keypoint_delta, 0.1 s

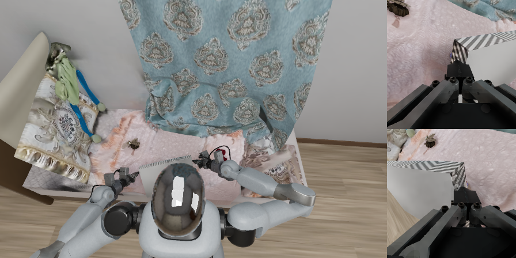R 28 1215 537, -65 63 42, 74 41 53, 0. L -307 1218 459, 39 64 66, 90 -40 -15, 0. Camera 1390, 2 84 54, 100 -3 0

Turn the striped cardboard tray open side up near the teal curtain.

R504492466496490508495489510 L514490469502486511502485513
